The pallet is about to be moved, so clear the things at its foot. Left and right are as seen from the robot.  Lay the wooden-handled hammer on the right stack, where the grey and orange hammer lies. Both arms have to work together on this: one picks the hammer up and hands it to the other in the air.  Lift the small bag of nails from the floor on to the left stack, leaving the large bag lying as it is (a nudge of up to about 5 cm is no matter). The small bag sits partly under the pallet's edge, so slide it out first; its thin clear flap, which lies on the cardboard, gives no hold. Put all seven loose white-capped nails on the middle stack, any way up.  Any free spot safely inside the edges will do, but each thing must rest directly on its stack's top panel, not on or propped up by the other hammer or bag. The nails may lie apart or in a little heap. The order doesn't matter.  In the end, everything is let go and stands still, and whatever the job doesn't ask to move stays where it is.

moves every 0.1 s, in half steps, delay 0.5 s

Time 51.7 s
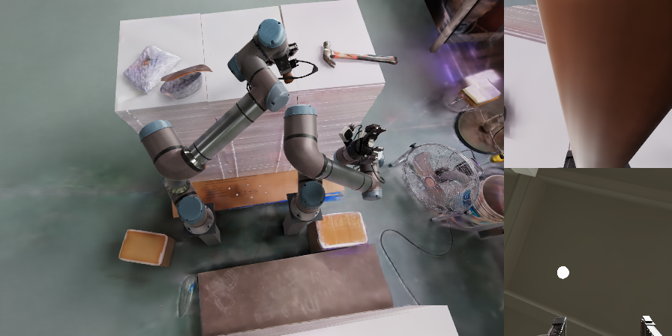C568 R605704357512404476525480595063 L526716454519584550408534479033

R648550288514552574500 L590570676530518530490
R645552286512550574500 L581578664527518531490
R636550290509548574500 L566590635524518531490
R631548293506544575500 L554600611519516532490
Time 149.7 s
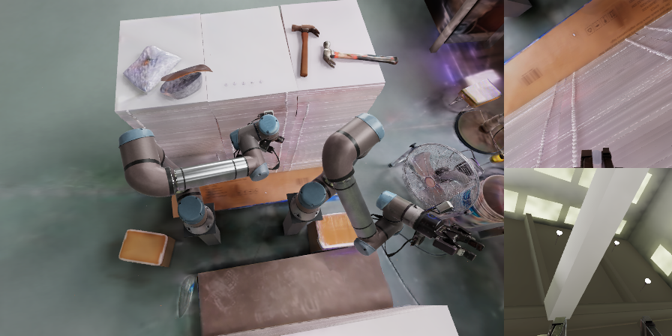C568 R668723271559453435581538545063 L519802414510594534410494543010

L488298572504496495491
L484322604504496495491
L482346630504498495491
L481388651
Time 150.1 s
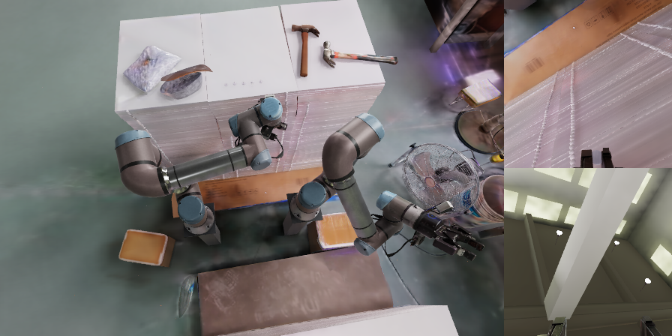C568 R668723271559453435581538545063 L519775416510593536408494540010

L480422663501500496491
L481462658
L479492650496502495491
L485522619496502495491
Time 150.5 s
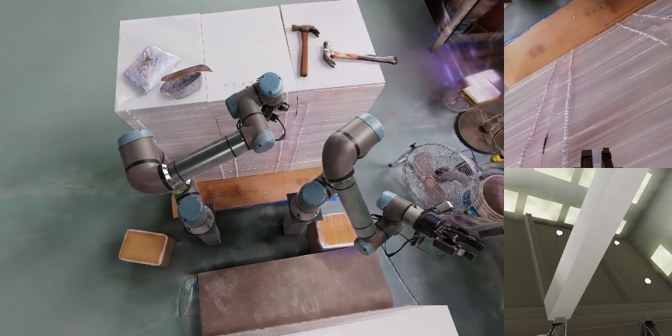C568 R668723271559453435581538545063 L518751424511592537408496538010

L487544590496502495491
L491554558
L496558535
L498548519
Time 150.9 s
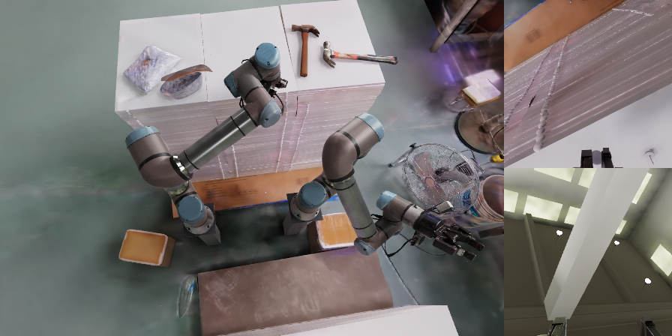C568 R668723271559453435581538545063 L516740443513592538407497538010

L498532509
L498520506
L498510503
L498506503
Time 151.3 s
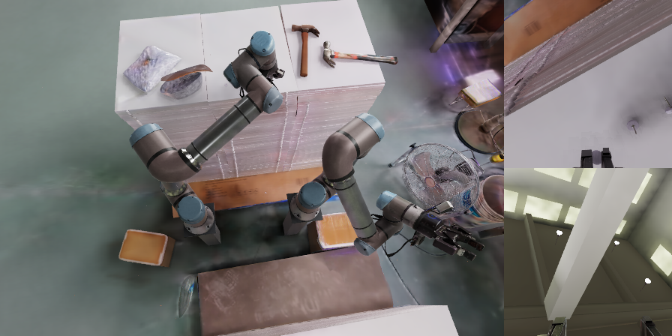C568 R668723271559453435581538545063 L515743454515592537408500538010

L499504502
hold
hold
hold
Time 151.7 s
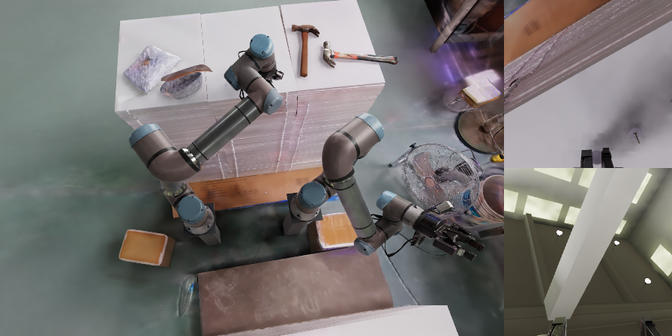C568 R668723271559453435581538545063 L515748456515592536408500539010

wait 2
L500500500500500500514
L500500500500500500514
L500500500500500500514
L500500500500500500514
L498472496500500500508
L496444489
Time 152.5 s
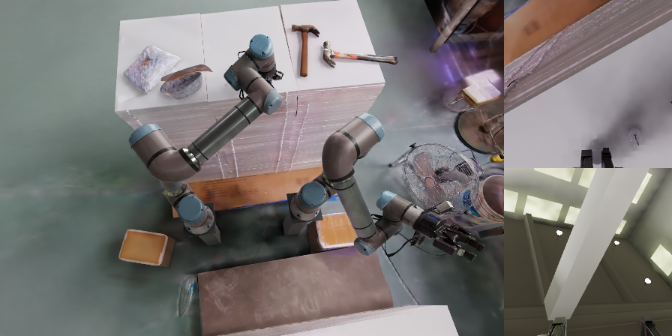C568 R668723271559453435581538545063 L514748456515592536408500539010

L500436450500500507500
L506438412499500514500
L516464366497500520500
L520486332496502522500
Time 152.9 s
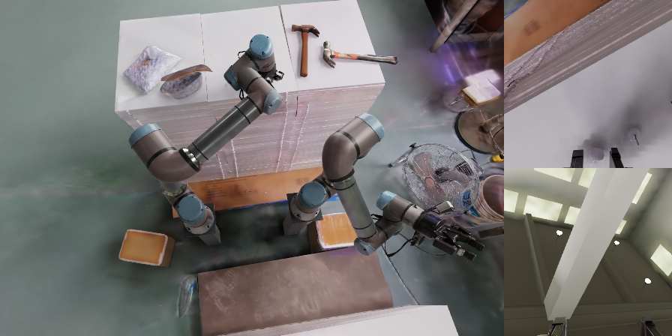C568 R668723271559453435581538545063 L514748456515592536408500539024

L524532320493504522500
L525572318492506521500
L523618340490510520500
L521652363490512517500
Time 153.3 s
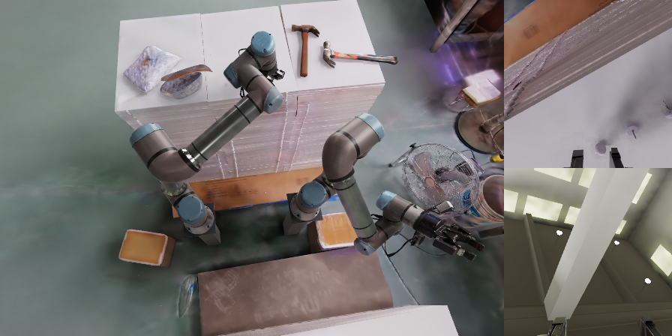C568 R668723271559453435581538545063 L515743451513593536408498538024

L516680392488514516500
L515696414488516513500
L513708432486516512509
L511716446487518510509
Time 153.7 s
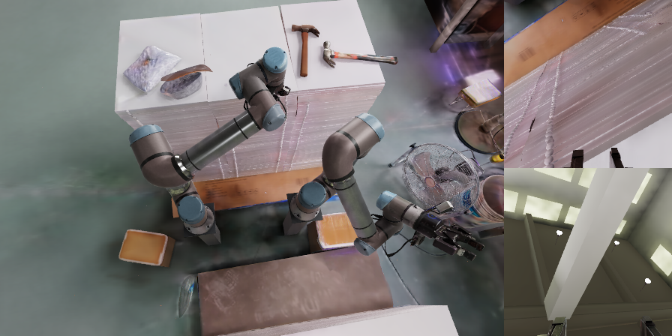C568 R668723271559453435581538545063 L518745431505594533409491540024

L510720457486518509509
L508722466487520508509
L506724472487520508500
L507724475487520508500
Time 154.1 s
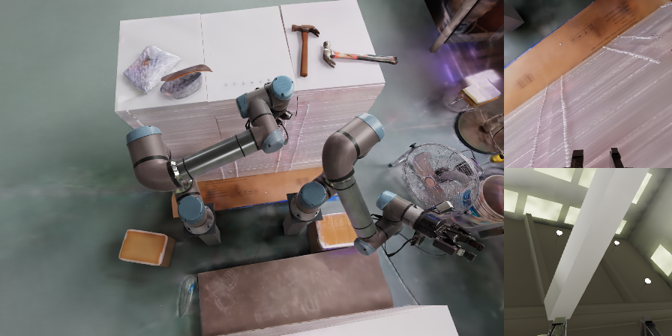C568 R668723271559453435581538545063 L520762418500596529412487545024

L506724479487520508500
L504724481488520506500
L502726484488520506500
L501726486488520506500
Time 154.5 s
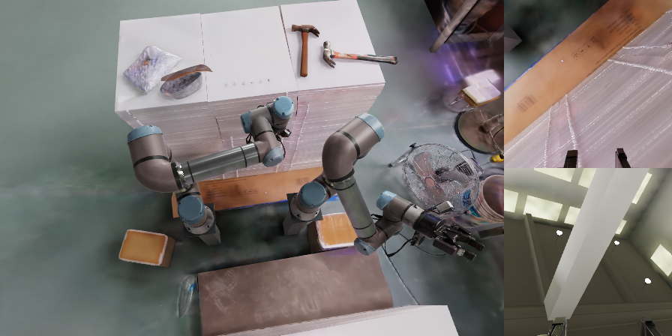C568 R668723271559453435581538545063 L521788412498597524416486552033

L500726487489520504500
L500726490489520504500
L500724490489520504500
L498724489490520503500
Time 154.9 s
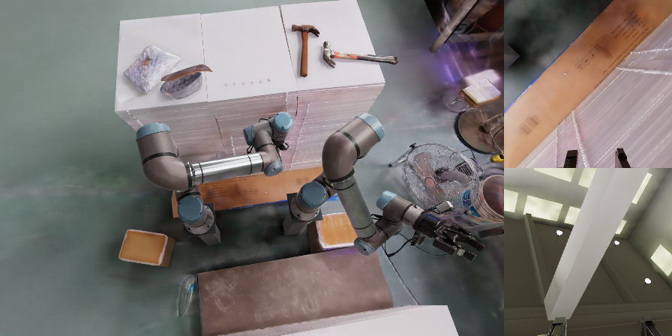C568 R668723271559453435581538545063 L523818409496598518421486560033

L498726489490520503500
L497726490490522503500
L497726490490522503500
L497726490492522501500
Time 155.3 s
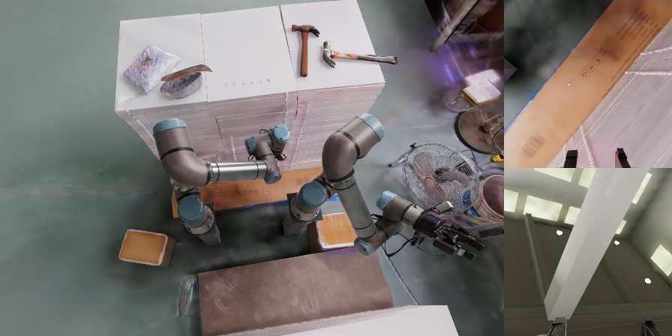C568 R668723271559453435581538545063 L523845408496599513427488567033

L496726492492522501500
L494726491492522501500
L494726491493522500500
L496724492493520500500
